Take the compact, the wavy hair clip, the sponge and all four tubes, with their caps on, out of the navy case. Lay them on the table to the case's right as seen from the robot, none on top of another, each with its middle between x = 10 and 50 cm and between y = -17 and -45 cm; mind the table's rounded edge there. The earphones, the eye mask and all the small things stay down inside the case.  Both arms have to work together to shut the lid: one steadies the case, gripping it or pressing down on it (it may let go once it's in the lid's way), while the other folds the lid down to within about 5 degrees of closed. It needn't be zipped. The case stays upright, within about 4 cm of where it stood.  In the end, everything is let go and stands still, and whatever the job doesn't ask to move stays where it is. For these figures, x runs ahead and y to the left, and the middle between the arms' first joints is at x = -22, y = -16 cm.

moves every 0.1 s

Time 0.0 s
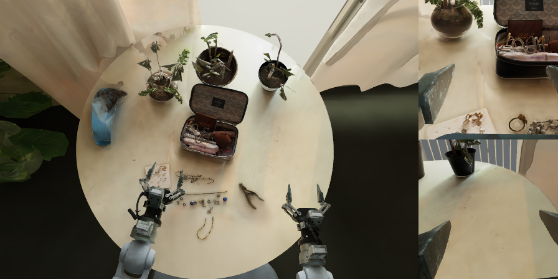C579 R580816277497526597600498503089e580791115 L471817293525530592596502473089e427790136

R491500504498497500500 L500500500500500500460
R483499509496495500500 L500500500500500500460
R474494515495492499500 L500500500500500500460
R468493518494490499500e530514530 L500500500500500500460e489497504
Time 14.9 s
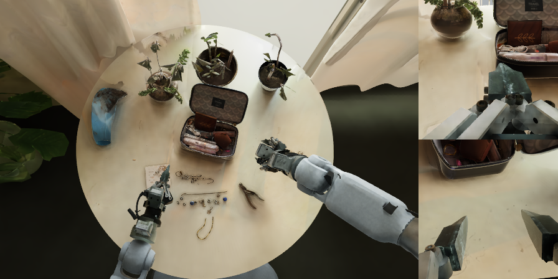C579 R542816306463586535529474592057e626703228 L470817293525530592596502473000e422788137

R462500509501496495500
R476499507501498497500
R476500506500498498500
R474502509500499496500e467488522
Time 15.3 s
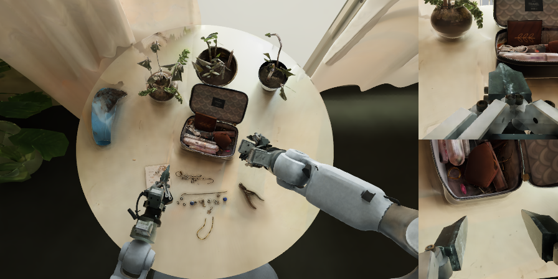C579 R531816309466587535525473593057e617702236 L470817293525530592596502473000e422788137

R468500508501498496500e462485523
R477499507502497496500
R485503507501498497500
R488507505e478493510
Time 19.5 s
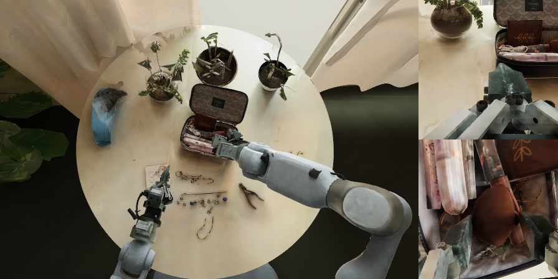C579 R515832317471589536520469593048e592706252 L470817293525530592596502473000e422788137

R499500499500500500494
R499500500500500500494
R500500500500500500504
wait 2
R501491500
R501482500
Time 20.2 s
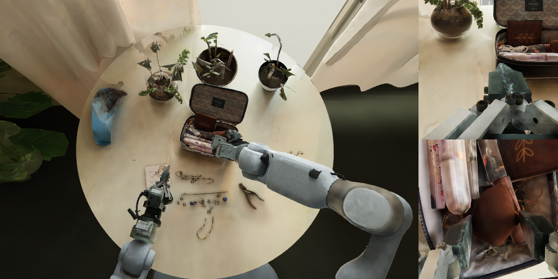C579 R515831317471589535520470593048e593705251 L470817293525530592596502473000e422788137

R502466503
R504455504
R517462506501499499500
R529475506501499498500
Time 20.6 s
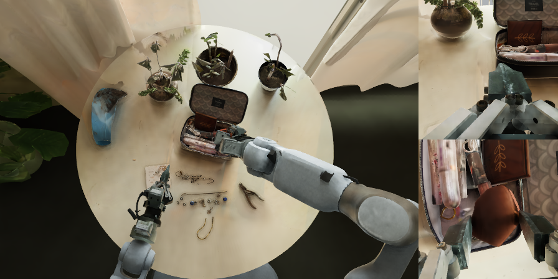C579 R519817317471589535518470594048e596696247 L470817293525530592596502473000e422788137

R533486505500500497500
R533492504500499497500
R536496505500498497500
R540500504500499496500
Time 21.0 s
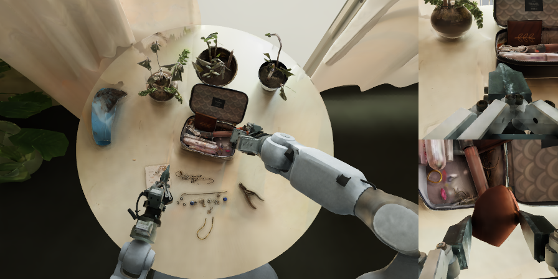C579 R532815318474591533515470594048e601691242 L470817293525530592596502473000e422788137

R540499506500499496500e508489491
R539499505500499496500e507490491
R542498507500499496500
R541499505500499496500
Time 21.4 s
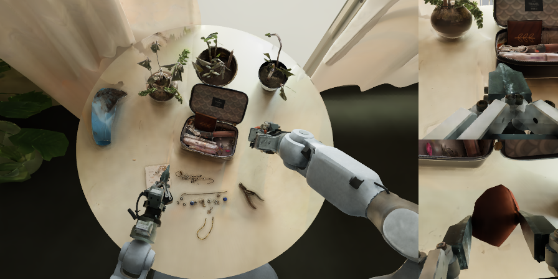C579 R545816318478592531511470595048e604689239 L470817293525530592596502473000e422788137

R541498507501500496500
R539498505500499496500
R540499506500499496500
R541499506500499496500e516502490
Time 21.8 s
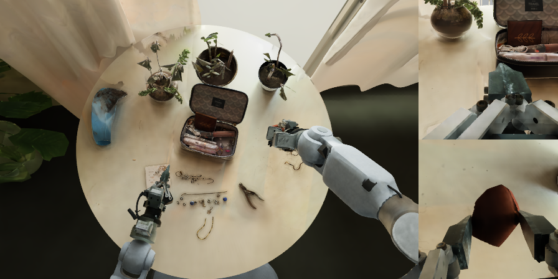C579 R562816320483594531506470595047e608687236 L470817293525530592596502473000e422788137

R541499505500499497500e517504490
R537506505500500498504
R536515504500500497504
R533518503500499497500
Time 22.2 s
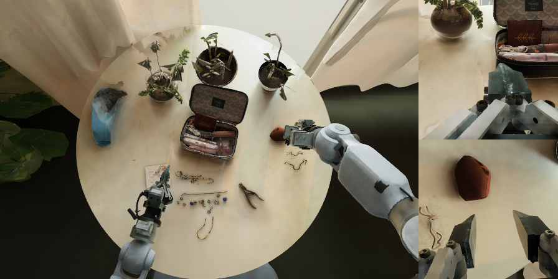C579 R575819322486594530503470595039e613689234 L470817293525530592596502473000e422788137

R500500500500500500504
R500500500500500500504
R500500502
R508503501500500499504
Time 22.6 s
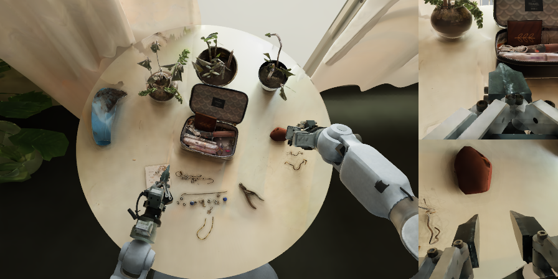C579 R576820322486594530502470595033e613690234 L470817293525530592596502473000e422788137

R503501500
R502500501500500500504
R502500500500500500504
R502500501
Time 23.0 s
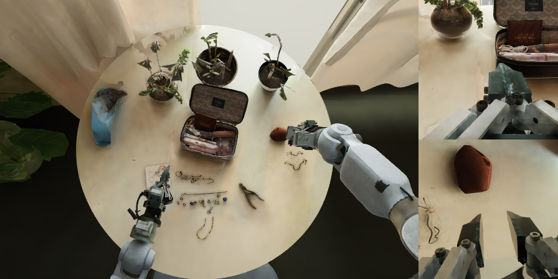C579 R576820322486594530502470595026e613690234 L470817293525530592596502473000e422788137

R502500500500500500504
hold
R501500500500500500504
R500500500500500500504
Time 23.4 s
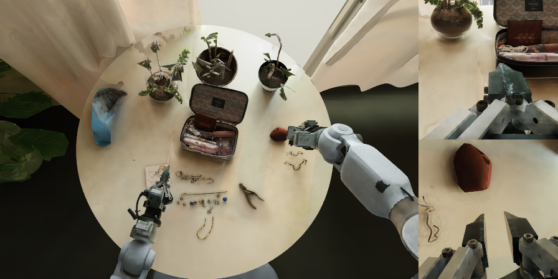C579 R577820322486594530502470595020e613690234 L470817293525530592596502473000e422788137

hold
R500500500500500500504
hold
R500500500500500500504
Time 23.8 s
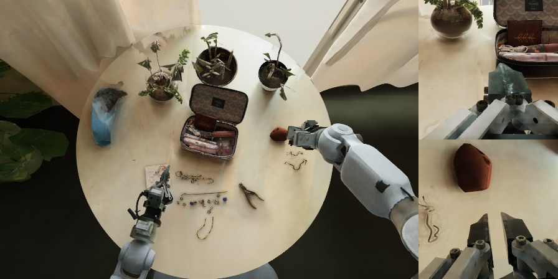C579 R577820322486594530502470595015e613690234 L470817293525530592596502473000e422788137

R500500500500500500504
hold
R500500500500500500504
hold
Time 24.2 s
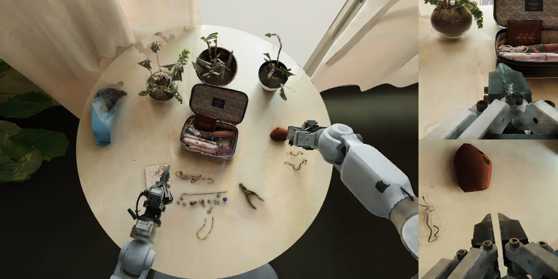C579 R577820322486594530502470595008e613690234 L470817293525530592596502473000e422788137

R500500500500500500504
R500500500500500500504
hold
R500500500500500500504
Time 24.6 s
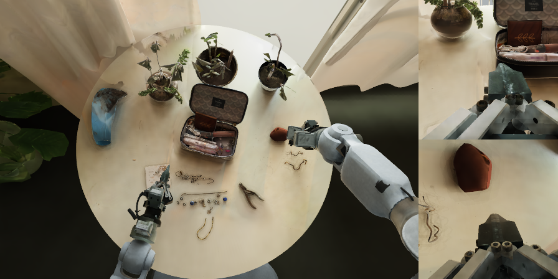C579 R577820322486594530502470595001e613690234 L470817293525530592596502473000e422788137

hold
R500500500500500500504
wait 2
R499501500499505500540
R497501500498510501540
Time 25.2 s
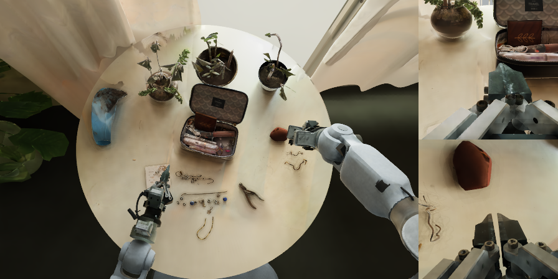C579 R577821322488595530507471595017e613690235 L470817293525530592596502473000e422788137

R493502501498514502540
R492502502497517502540
R491503501496517502539
R491502502497517502527
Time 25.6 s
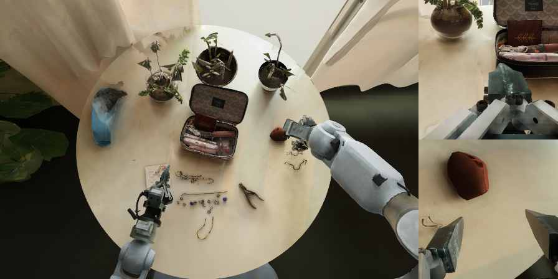C579 R576821322492596528529476593064e612692236 L470817293525530592596502473000e422788137

R492503501498517502513
R492503501498517503500
R492503501497517504500e485497509
R492503501498517503500e482494510
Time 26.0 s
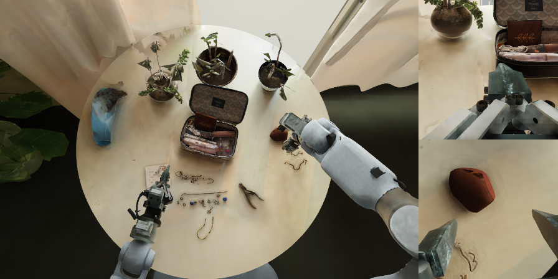C579 R573823321494597525557483580077e609694239 L470817293525530592596502473000e422788137

R497501503499517501500
R495501501498517503500
R493503501498517504500e489500507
R493503501498518504500e485497507
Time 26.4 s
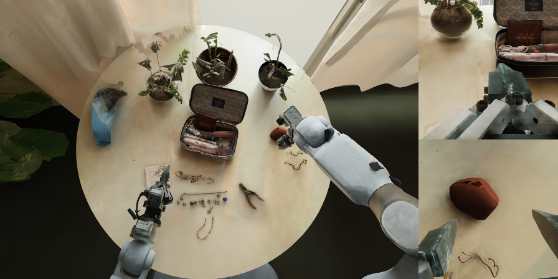C579 R571825321495597523577489562077e606695242 L470817293525530592596502473000e422788137

R496502502499517502500
R496501503500517502500
R493503500499517503500e487497505
R492504500499517504500e484494506
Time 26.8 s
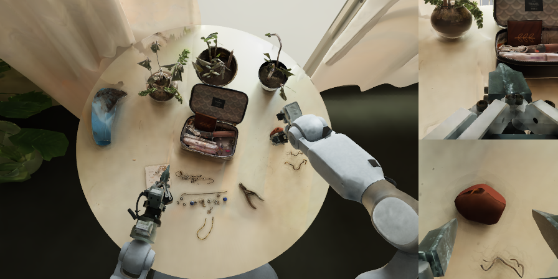C579 R568826321496597523592494539077e602695244 L470817293525530592596502473000e422788137

R497503502501517503500
R498503502501517503500
R494505500500517503500
R493508500500517504500
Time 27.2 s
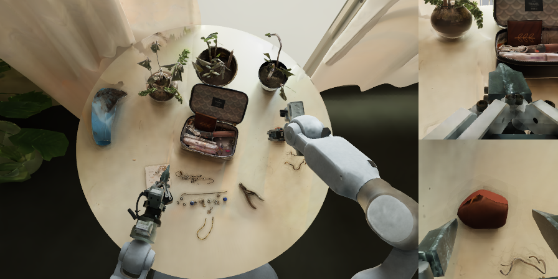C579 R568828322498597524599499513077e600696245 L470817293525530592596502473000e422788137

R494513500501512503500
R497516499501507501500
R497515498500505501500e512522502
R496512499500504501500e515523500
